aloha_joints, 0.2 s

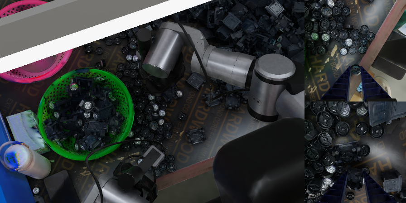R joints -73 -13 60 -42 -63 78 -63, 429 -51 23, 2 0 -100, 28 -96 0, 36. L joints -5 42 -34 -137 31 85 98, 217 119 59, 19 -30 -94, -89 -46 -3, 23. Camera 100 142 1211, 25 -11 -96, -41 -91 0
[-0.082, 0.735, -0.602, -2.397, 0.537, 1.484, 1.702, 0.23, -1.276, -0.223, 1.052, -0.734, -1.103, 1.360, -1.100, 0.35]

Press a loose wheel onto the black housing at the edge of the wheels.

[-0.222, 0.657, -0.666, -2.354, 0.522, 1.701, 1.644, 0.05, -1.270, -0.274, 1.050, -0.841, -1.107, 1.401, -1.054, 0.12]
